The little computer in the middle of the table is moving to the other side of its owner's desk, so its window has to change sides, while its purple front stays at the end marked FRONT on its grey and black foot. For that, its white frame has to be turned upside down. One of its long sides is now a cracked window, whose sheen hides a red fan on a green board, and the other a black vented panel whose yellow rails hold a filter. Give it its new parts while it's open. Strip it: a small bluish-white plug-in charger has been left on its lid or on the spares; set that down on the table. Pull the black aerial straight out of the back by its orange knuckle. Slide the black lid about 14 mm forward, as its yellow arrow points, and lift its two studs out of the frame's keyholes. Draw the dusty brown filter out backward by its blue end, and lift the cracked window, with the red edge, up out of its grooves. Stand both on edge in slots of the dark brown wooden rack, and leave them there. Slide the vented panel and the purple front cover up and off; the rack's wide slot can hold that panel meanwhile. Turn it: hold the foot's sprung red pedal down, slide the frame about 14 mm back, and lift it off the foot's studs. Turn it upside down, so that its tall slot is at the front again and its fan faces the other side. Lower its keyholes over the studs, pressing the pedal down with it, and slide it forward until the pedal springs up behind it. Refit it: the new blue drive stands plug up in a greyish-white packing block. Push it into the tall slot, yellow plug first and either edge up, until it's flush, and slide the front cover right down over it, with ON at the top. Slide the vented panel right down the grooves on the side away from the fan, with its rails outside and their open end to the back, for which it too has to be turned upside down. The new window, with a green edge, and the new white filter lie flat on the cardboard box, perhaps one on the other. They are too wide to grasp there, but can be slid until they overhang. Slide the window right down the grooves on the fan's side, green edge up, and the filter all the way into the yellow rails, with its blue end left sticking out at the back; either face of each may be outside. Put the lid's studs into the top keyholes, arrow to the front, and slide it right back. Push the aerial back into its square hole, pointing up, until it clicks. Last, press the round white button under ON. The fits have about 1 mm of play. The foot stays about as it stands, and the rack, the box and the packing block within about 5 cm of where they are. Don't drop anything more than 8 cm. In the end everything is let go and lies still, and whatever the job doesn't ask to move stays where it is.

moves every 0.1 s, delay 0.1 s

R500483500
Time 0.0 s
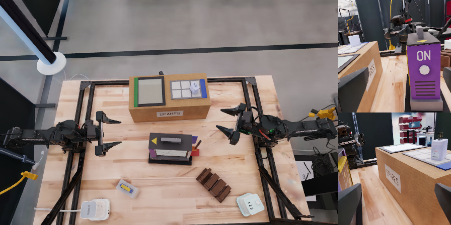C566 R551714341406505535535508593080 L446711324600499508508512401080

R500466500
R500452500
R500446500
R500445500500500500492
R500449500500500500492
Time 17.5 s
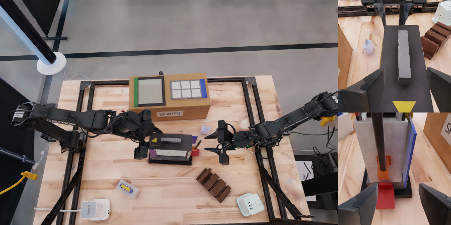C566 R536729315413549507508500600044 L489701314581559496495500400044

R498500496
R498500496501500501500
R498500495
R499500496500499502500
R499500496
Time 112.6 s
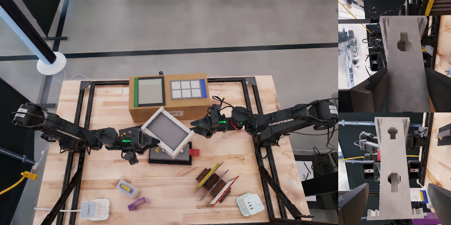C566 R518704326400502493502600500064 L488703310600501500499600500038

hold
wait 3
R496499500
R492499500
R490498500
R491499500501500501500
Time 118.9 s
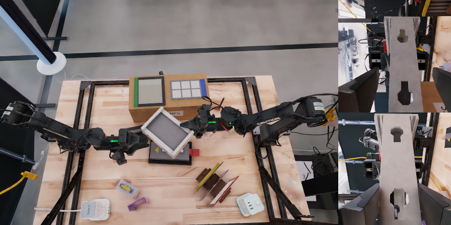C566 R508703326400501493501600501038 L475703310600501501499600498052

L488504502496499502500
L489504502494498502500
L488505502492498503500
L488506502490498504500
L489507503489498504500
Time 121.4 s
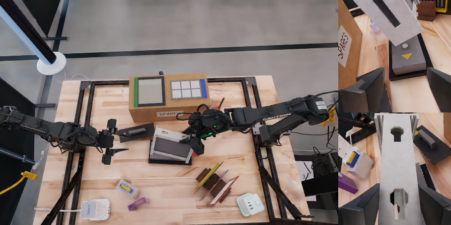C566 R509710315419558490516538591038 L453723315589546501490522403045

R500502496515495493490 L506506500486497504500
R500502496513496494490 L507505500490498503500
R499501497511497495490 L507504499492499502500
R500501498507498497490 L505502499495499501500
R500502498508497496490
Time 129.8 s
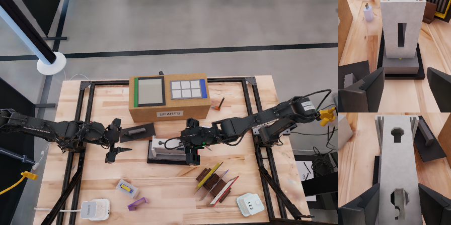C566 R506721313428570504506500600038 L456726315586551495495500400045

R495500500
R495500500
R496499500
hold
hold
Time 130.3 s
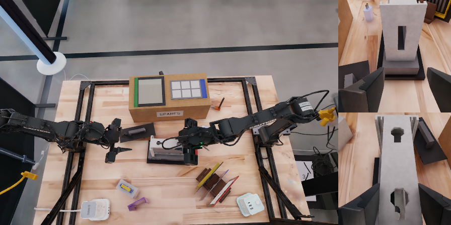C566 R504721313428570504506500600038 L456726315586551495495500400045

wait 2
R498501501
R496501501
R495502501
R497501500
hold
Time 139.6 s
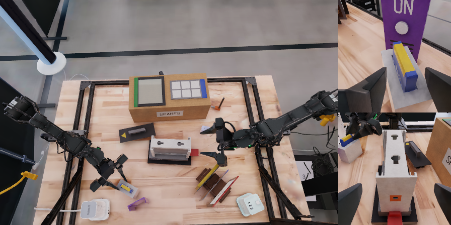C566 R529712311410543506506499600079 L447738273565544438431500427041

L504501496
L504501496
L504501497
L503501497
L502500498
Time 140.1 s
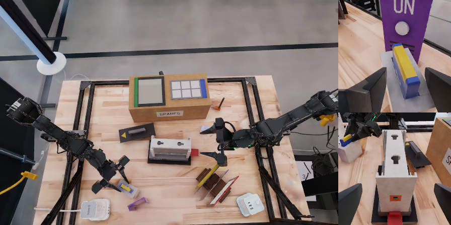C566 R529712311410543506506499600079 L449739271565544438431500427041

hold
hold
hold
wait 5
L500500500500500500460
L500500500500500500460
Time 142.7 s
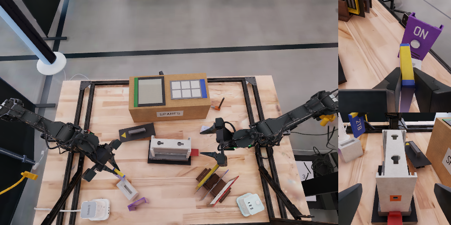C566 R529712311410543506506499600079 L445718285564557449449483416012

L490508532498488516490
L489508532498488516490
L489509532498488515490
L490509532498488515490
L490509532498488515490
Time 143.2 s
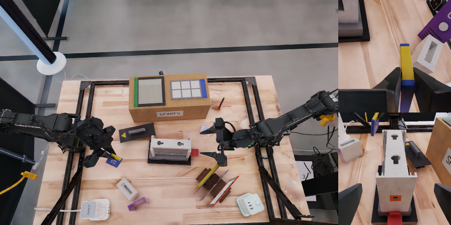C566 R529712311410543506506499600079 L439722301557572460476468408012

L490510533498488515490
L490510533498488515490
L489510532498488515490
L489510532498488515490
L489511532498488515490
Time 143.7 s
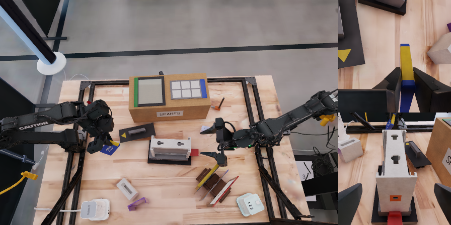C566 R529712311410543506506499600079 L433726318544583467505461408012

L489511532498488515490
L489511532498488515490
L489511532499488515490
L489511532499488515490
L489511532498488515490
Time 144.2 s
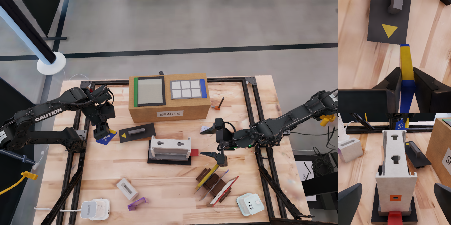C566 R529712311410543506506499600079 L426732335526592471537463415012

L489511532498488515490
L489510532498488515490
L489511532498487515490
L489511532498487515490
L489511532498488515490
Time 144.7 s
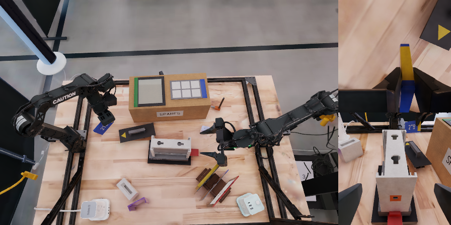C566 R529712311410543506506499600079 L421737349510595471560471425012

L488511531497487515490
L488511531498487515490
L488511532498487515490
L489510530498488514490
L493506519499493509490
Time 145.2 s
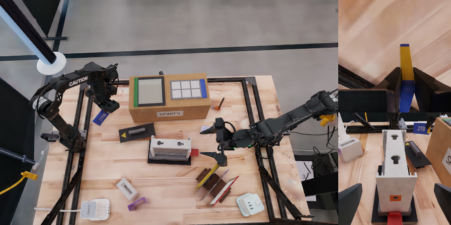C566 R529712311410543506506499600079 L415743364492594467580486441012

L494505515499494508490
L494506516498494508490
L494506517499493508490
L496503510499496505490
L497504506500497503490
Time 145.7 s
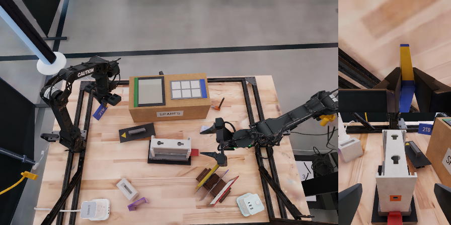C566 R529712311410543506506499600079 L412746372483592463587496451012

L497506506500498503490
L498507506499498503490
L499505504
L499504501
L499504500
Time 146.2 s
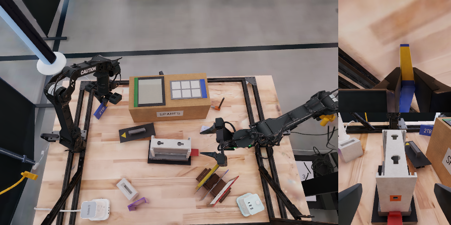C566 R529712311410543506506499600079 L411748375481591462589499454012

L499505500
L500506500
L500506500
L500505500
L499502499
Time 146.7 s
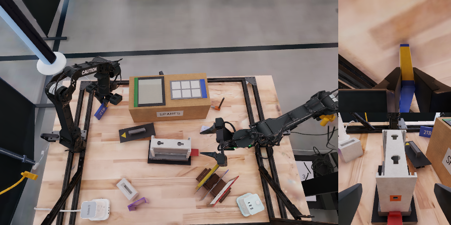C566 R529712311410543506506499600079 L411751375481591462589499454012

hold
hold
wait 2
L500501500500500500531
L500501500500500500531
L500500500500500500525
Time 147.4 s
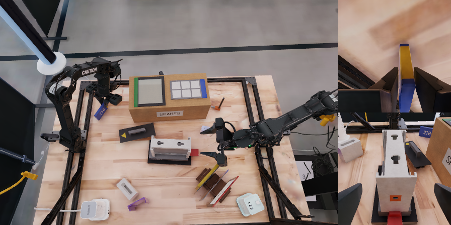C566 R529712311410543506506499600079 L411751375481591462589499454026

L500499500500500500506
hold
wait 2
L499499498504500498500
L497497496509500495500
L496496493514500493500
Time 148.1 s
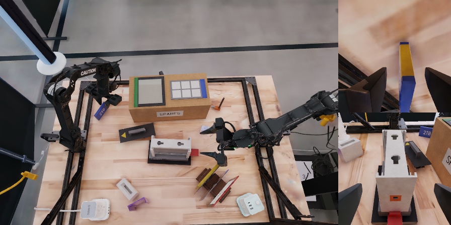C566 R529712311410543506506499600079 L411750374482592465589499454041

L496495493516500491500
L494495491517500491500
L494495491517500490500
L494496491517500490500
L494496490517499490500
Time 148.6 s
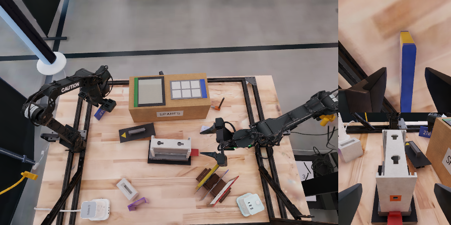C566 R529712311410543506506499600079 L408748370496600493589500454041

L494497489517499490500
L494498488517500491500
L494499488518500491500
L493499488517500491500
L495500493510500494500
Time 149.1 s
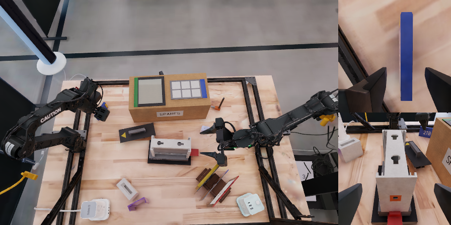C566 R529712311410543506506499600079 L405747363513596526589500454041

L497499494509500495500
L497498494510500494500
L496500493510500494500
L497500495507500496500
L498499496505500497500
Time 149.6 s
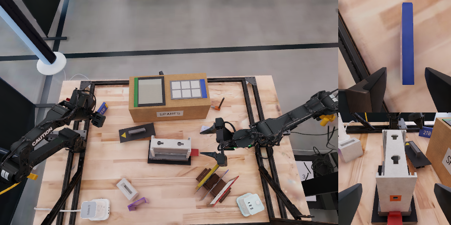C566 R529712311410543506506499600079 L403747360520590539589500455041

L498499496505500497500
L498499496506500497500
L498500496505500497500
L498500496505500497500
L498500497504500498500
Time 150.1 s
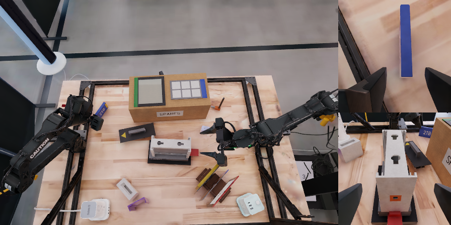C566 R529712311410543506506499600079 L402746359525583549589500454041

hold
hold
hold
hold
L503506504
L505512507
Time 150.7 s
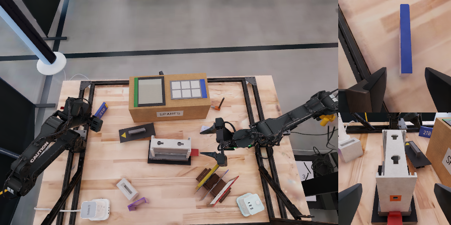C566 R529712311410543506506499600079 L402746358526582551589500454041

L505513508
L504511507
L502506504
L501502501
L500500499500500499460
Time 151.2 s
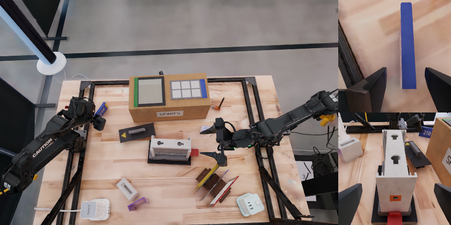C566 R529712311410543506506499600079 L404751361526582551589500454041

L500500500500500499460
L500500500500500500472
L501500500500500500489
L500500500500500500489
L499500500500500500489
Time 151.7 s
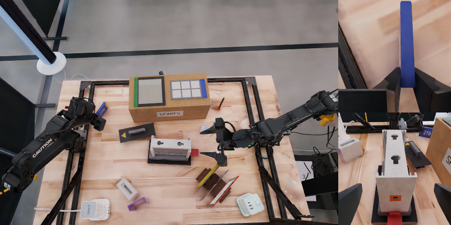C566 R529712311410543506506499600079 L404751361526582551589500454011

L502487497500502500490
L504474495500503500490
L514474487500509500490
L522481480500514500490
L518490483500511500490
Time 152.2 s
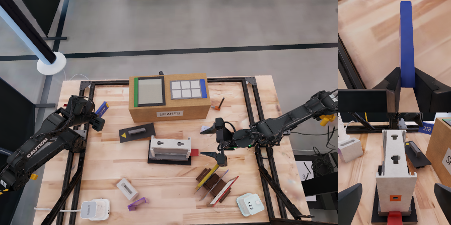C566 R529712311410543506506499600079 L408743358531582548584500446011

L517490483500511499490
L521489479500514499490
L518490482500513500490
L518491483501512500490
L522489479501515500490
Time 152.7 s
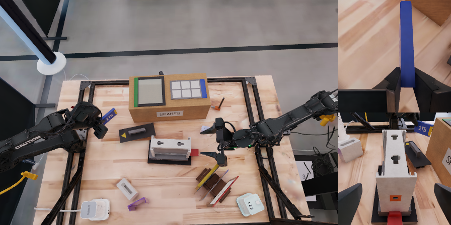C566 R529712311410543506506499600079 L417738349541582540570500429011

L519491482500512500490
L518491482500512499490
L522490478500515499490
L518491482500512499490
L519491483500512500490
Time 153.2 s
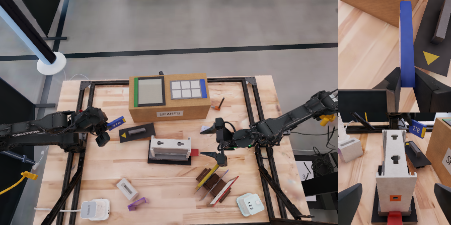C566 R529712311410543506506499600079 L429733338551581528550499413011

L522490478500515500490
L519491482500512499490
L518492482500512499490
L522492478501515499490
L518492482501513499490
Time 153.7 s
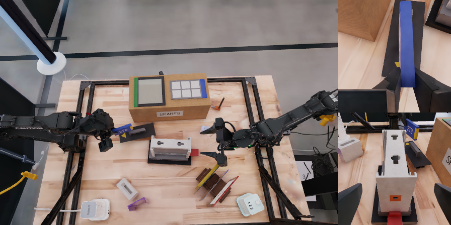C566 R529712311410543506506499600079 L439729329556581516528500404011

L518494482500513499490
L521495479500515500490
L519495482500512499490
L515500485500510499490
L514503487500509500490
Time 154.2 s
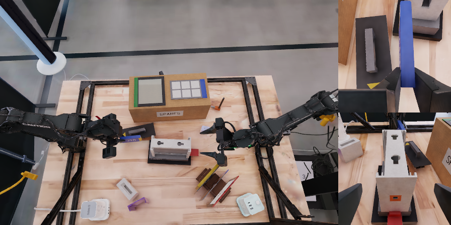C566 R529712311410543506506499600079 L447729322557582505509500400011

L514504486500509500490
L511503489500507500490
L506501495501504499490
L506500498
L507501498500502500490
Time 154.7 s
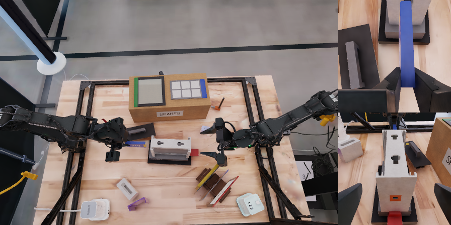C566 R529712311410543506506499600079 L452730317557582499498500400011

L508500498
L507500498
L506500498
L505500499500501499490
L505500499
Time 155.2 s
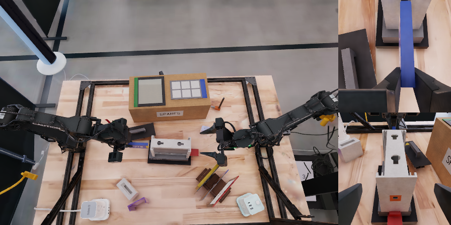C566 R529712311410543506506499600079 L455731316557582498496500400011

L505501498
L503501499
hold
hold
hold
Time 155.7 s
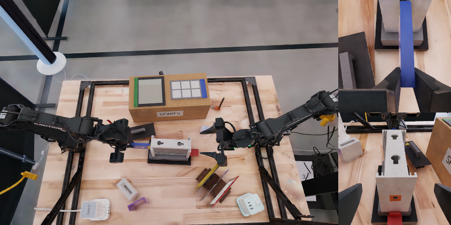C566 R529712311410543506506499600079 L456731316557582497495500400011

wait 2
L502499500
L504499500
L505499499500501500490
L504498499
L504499499
L505499500
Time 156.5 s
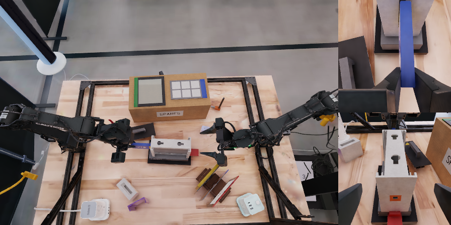C566 R529712311410543506506499600079 L458731315557582497495500400011

L503500500
L504500500
L504500499
L504499500
hold
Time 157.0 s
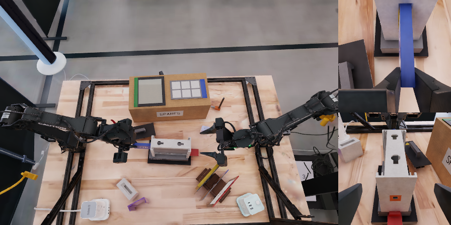C566 R529712311410543506506499600079 L460731315557582497495500400011

hold
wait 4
L509500498
L519499497
L525498498
L525499498500500499490
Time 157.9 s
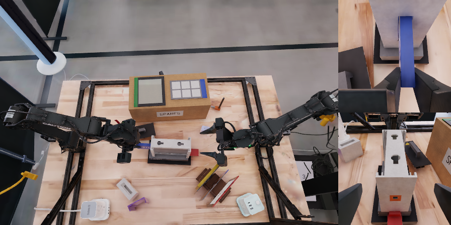C566 R529712311410543506506499600079 L466731315557582497495500400011

L524499498
L524499498500500498490
L514499499500499499514
L505500500500500500511
L500500500500500500509
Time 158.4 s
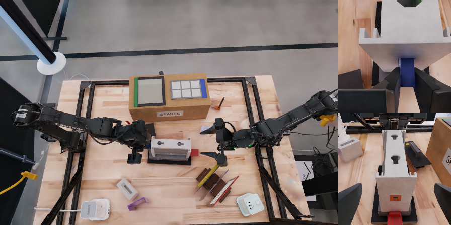C566 R529712311410543506506499600079 L475731314559581497494500400017

hold
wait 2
L494502501499500496500
L488503501499500492500
L484505501499500489500
L483505502499500488500
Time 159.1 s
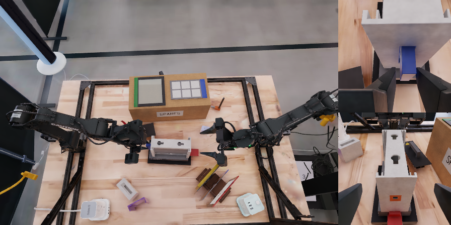C566 R529712311410543506506499600079 L472732315564577496494500400021

L490504501499500493487
L497501501500500498487
L501498500500500499492
hold
hold
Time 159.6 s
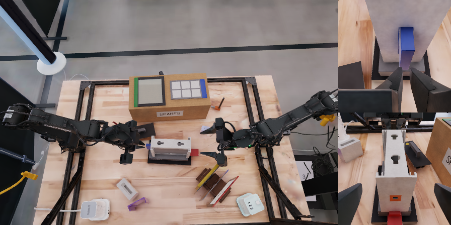C566 R529712311410543506506499600079 L468733315570571496494500400008

hold
hold
L507500500
L512500499
L510498499
L508500499
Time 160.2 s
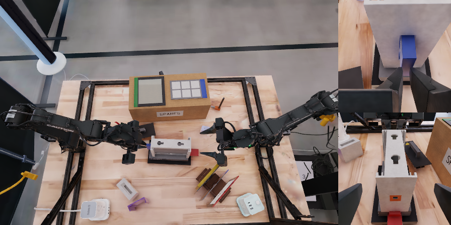C566 R529712311410543506506499600079 L471733315571571496495500400007

L509499499
L509499499
L507500500
L504500500
L504500499
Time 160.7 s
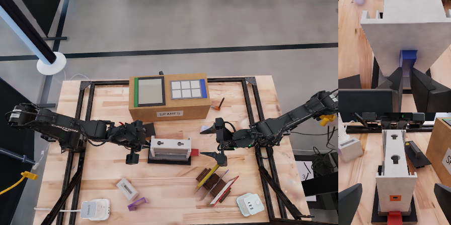C566 R529712311410543506506499600079 L475733315571571496495500400007

L505500499
L504500499
L504499500
L504500500
L503499499
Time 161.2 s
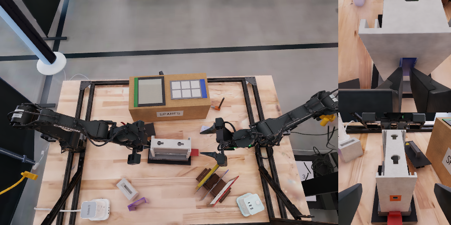C566 R529712311410543506506499600079 L476733314570571496495500400007

L502499499
hold
hold
hold
L489495498499501499540
L477492496499503499540
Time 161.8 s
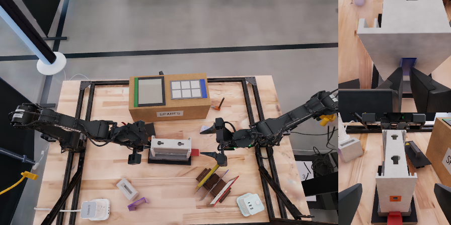C566 R529712311410543506506499600079 L476732314571571496495500400013

L480493484498510498540
L488494473498515496540
L492494468497518494528
L492494467497518494513
L492495467497519495500
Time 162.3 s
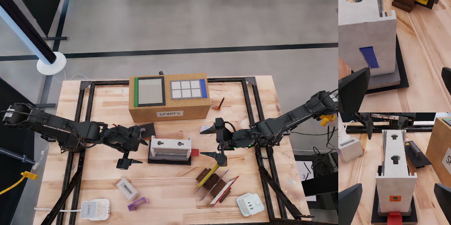C566 R529712311410543506506499600079 L469729304572566478474497403078

L492494467497519495500
L491494467497519494500
L491493467496519494500
L492494467496519494500
L492494467497518495500
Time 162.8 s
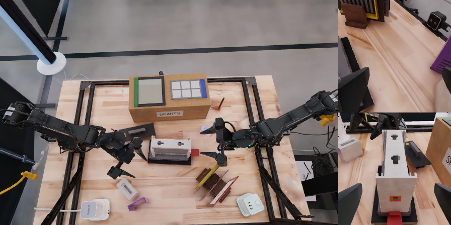C566 R529712311410543506506499600079 L466726287567557452444495417078

L491494467497518495500
L492494469497518495500
L495497481498511496500
L496497483498510497500
L495497482498510497500
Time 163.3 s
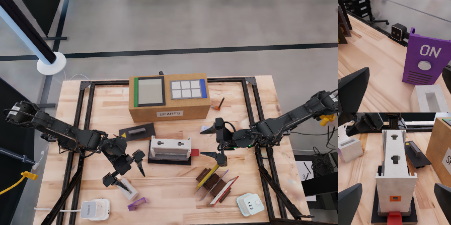C566 R529712311410543506506499600079 L463724274555549433424496435078

L494496481498511497500
L496498488499507498500
L498498490499506498500
L498499491499505498500
L498498491499505498500
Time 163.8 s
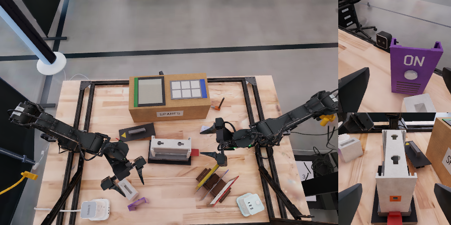C566 R529712311410543506506499600079 L462722267547545424416498446078

L498499493499504499500
L498498494499504499500
L498498495499503499500
L499498495500503499500
L499500495500503499500
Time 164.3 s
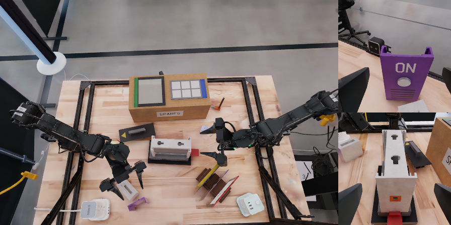C566 R529712311410543506506499600079 L461722264543543421412499452078

L499500495
L499500498
hold
hold
hold
